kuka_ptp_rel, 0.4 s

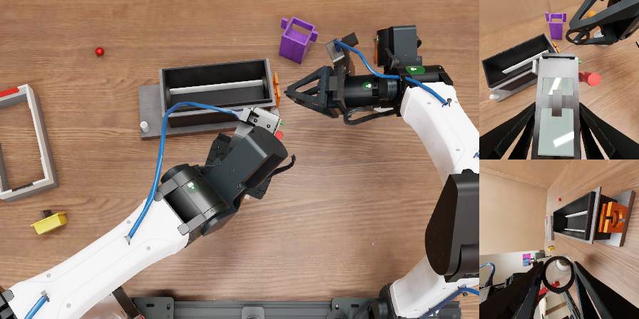R joints 3 105 76 -38 -65 17, 385 -76 184, 12 91 -40, 10 -41 -91, 44. L joints -50 78 63 -39 -18 -20, 271 11 193, 60 -23 -77, -39 -92 -3, 56. Camera 28 35 895, 31 -1 -95, 0 -100 1

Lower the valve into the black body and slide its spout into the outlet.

R: PTP_REL {A1 0.01, A2 0.93, A3 0.73, A4 -0.01, A5 -1.74, A6 2.66}
R: GRIP(0.0)
L: PTP_REL {A1 0.92, A2 -0.87, A3 -0.59, A4 1.46, A5 2.34, A6 3.44}
L: GRIP(14.7)
